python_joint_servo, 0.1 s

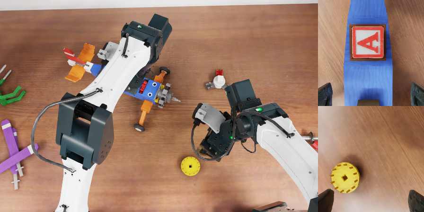R joints 14 82 48 -47 -27 -37, 226 -110 96, 2 48 -88, 81 -52 -26, 76. L joints -27 130 117 -78 -22 -94, 421 105 116, 15 34 -93, 92 -40 1, 81. Camera 24 20 904, 36 0 -93, -3 -100 -1
right.servo_j([0.251, 1.423, 0.831, -0.820, -0.465, -0.651])
right.gripper.move(0.076)
left.servo_j([-0.472, 2.272, 2.044, -1.354, -0.388, -1.635])
left.gripper.move(0.081)

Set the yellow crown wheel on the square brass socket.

right.servo_j([0.397, 1.444, 0.906, -0.906, -0.280, -0.671])
right.gripper.move(0.078)
left.gripper.move(0.082)
